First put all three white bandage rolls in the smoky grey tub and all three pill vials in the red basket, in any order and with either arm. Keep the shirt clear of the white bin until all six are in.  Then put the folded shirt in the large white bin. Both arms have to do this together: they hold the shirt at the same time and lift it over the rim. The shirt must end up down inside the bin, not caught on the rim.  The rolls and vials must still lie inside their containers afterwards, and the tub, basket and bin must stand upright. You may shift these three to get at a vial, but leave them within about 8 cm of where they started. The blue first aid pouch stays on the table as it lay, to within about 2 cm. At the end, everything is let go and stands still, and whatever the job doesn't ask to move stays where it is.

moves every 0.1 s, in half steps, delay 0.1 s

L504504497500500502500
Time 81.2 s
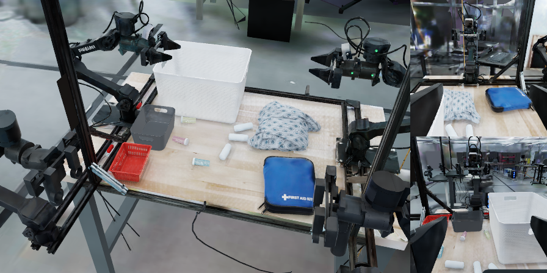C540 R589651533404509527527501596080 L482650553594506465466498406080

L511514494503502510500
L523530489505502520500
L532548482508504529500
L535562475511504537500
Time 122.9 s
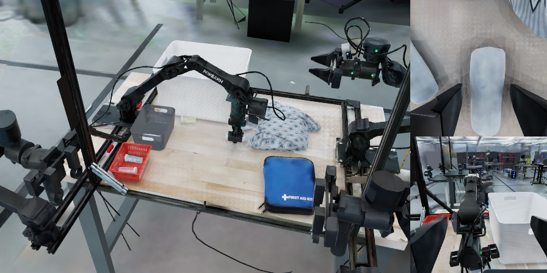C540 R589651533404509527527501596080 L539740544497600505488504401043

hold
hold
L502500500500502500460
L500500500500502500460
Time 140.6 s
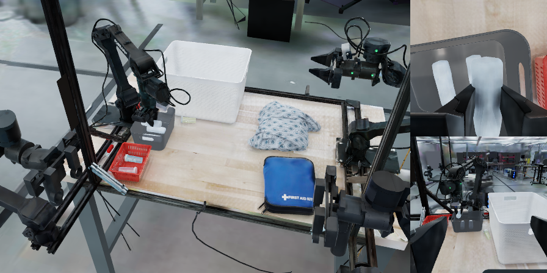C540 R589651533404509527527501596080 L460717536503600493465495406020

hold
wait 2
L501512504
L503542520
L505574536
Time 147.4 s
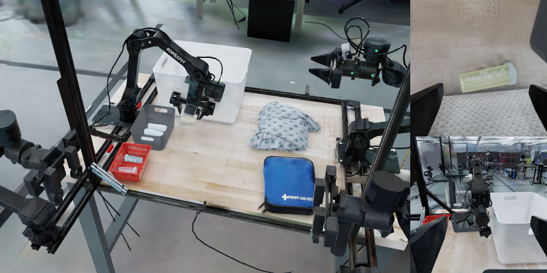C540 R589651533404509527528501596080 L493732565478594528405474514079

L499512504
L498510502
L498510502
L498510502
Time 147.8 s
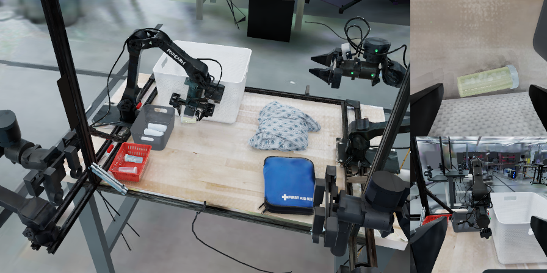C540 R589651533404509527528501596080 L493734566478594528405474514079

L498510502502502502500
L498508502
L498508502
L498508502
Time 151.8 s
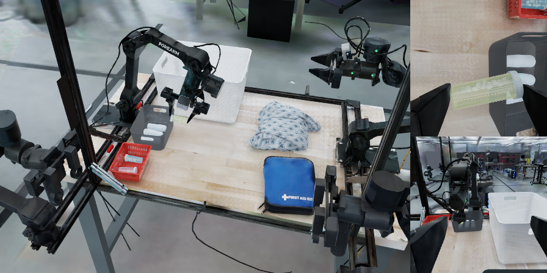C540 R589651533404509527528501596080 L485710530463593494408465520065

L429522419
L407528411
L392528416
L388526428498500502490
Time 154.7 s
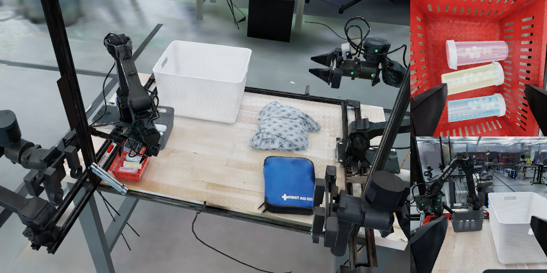C540 R589651533404509527528501596080 L443732499463593494408465519071

hold
hold
L505480493500496500500
L510460487500494498500
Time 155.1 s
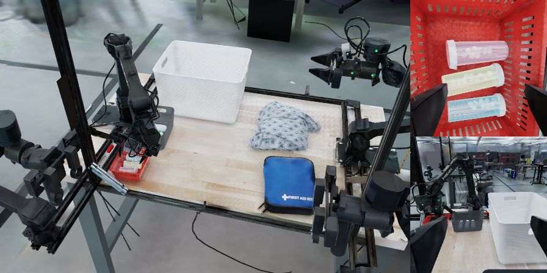C540 R589651533404509527528501596080 L443732499463593494408465519071

L518446469497480494500
L520444455497468490500
L514464468499476492500
L505488489500492498500
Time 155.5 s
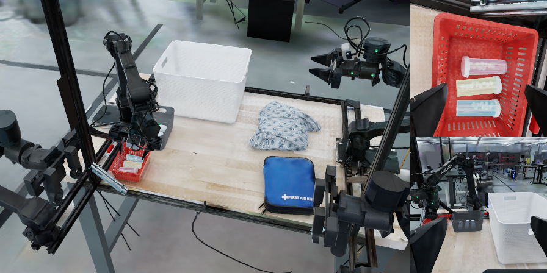C540 R589651533404509527528501596080 L446722493469594488405470504071

hold
hold
hold
hold
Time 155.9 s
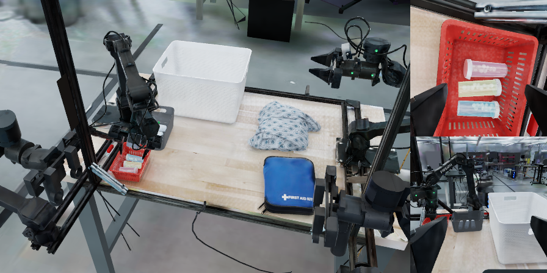C540 R589651533404509527528501596080 L447722493469594488405470504071

R498502502502500498500
R493512505505500491500
R485524512510502483500
R478536517515500474500
R475548524516500468500
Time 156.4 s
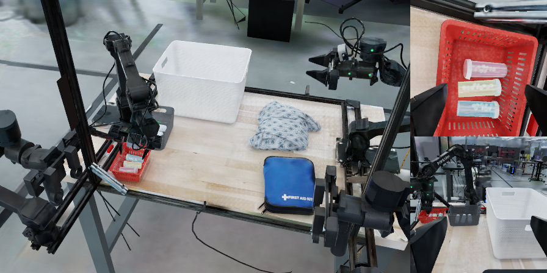C540 R586656535406517529528492596080 L447722493469594488405470505071

R473560528517498461500
R474570534518494455500
R479578539518492451500
R483582543513488450500
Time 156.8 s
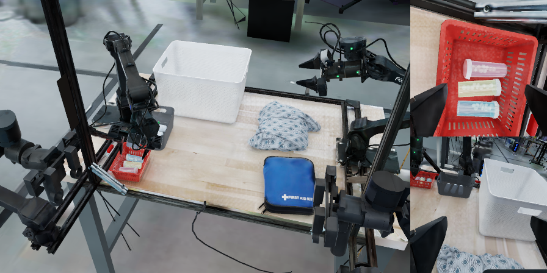C540 R582671542414541530520473594080 L447722493469594488405469505071

R492588543509486448500
R500590542506482451500
R505592540500478454500
R513588539494476456500
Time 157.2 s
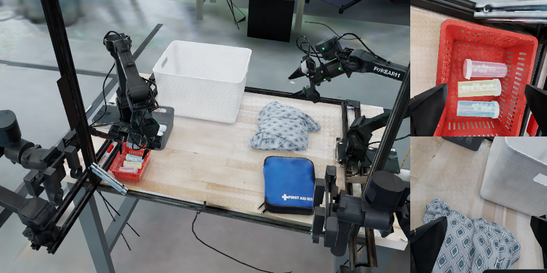C540 R582692550432570522497467594080 L447722493469594488405469505071

R519580536491476463500
R524576529486476470500
R526570525483476476500
R527560521481476482500
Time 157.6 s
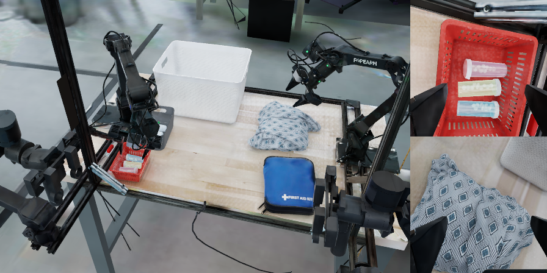C540 R586707555445583507477477595080 L447722493469594488405469505071

R526552517480478489500
R526544515481482494500
R522538511482486498500
R519530510484488500500
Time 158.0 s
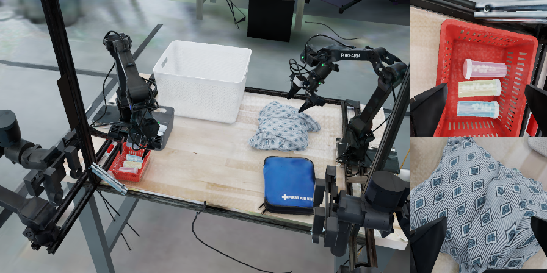C540 R593718557452587486462494592080 L447722493469594488405469505071

R515522506488490502500
R511514505490494501500
R506508503494498501500
hold
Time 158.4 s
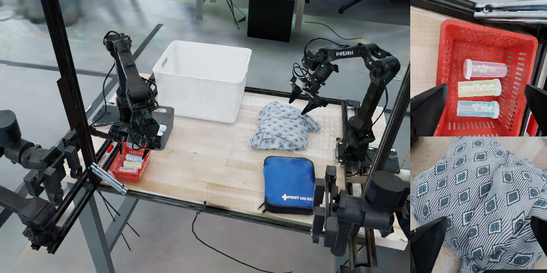C540 R595721558452585478458500591080 L447722493469594488405469505071

hold
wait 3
L512500496502494498500
L544498484501480494500
L593494471500460488500
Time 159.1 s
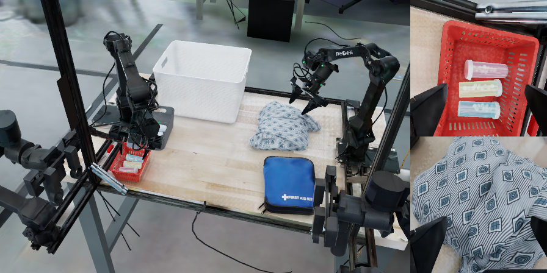C540 R595721558452585478458501591080 L448722492470595488405470502071

L643490467502442482500
L684490475503426475500
L721488493500412472500
L749486521498400470500
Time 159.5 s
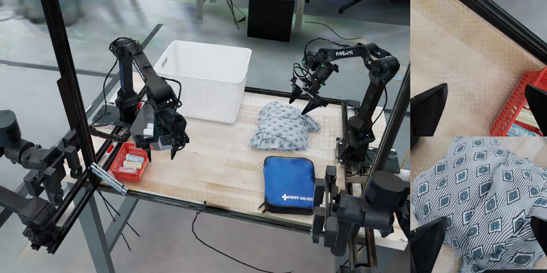C540 R595721558452585477458501591080 L484720488495598480412486454071

L764484556498392470500
L764484592496390468500
L753486630495390466500
L729486657495394464500
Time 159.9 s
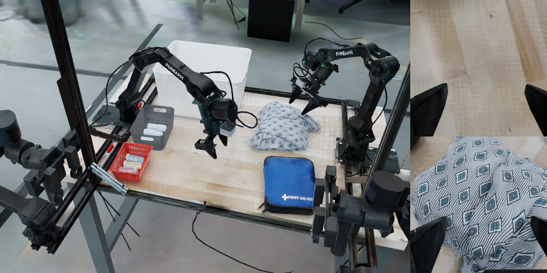C540 R595721558452585477458501591080 L535718507530595489467499406071

L695486674494400467500
L656488673494412469500
L616490656494428473500
L579492621497448478500
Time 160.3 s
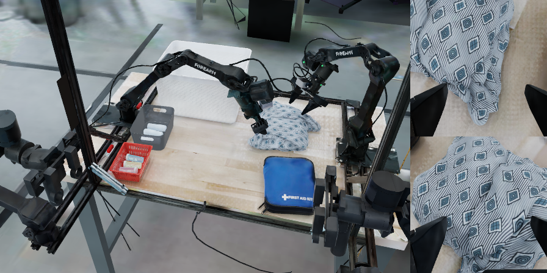C540 R595721558452585477458501591080 L564716538549587509523497403071

L544494575498468486500
L516498528499488496500
L504498503
hold
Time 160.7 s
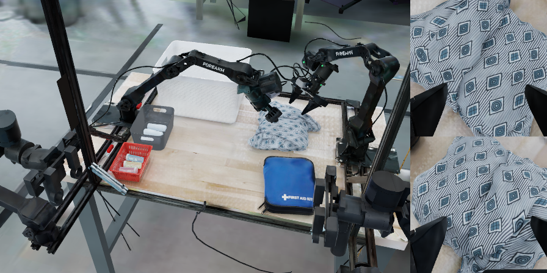C540 R595721558452585477458501591080 L572716551553583519541494409071

hold
hold
hold
R500510500500500500468 L500510500500500498477
R500516500500500500468 L500520500500500498477
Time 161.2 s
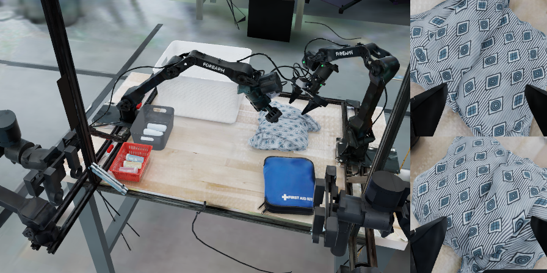C540 R595722558452585478458500591069 L572716551553583519541494409062

R500518500500500500479 L500524500500500500486
R500516500 L502520500
R500516500 L500520500
R500514500 L500518500
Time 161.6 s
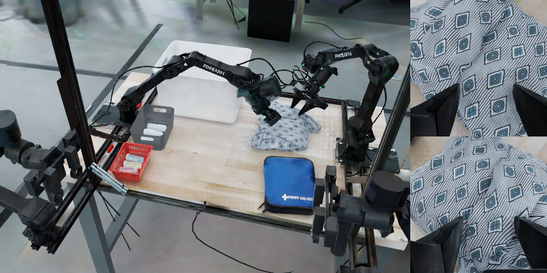C540 R595725558452585478458500591048 L572721551553583519541494409049

R500512498 L500514500
R502512498 L500512500
R502512498 L500512500
R502514498 L500516500
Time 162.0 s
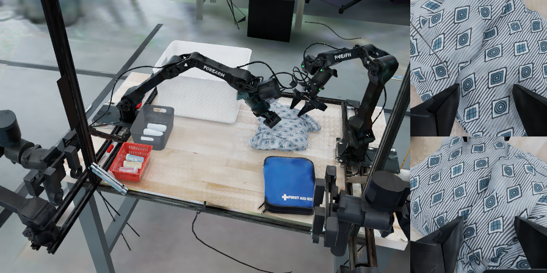C540 R594726558450584478458499591048 L572722551554582518541493409048

R504514497 L500516500
R504514497 L498516500
R503514496 L498516500
R504512497 L498520500
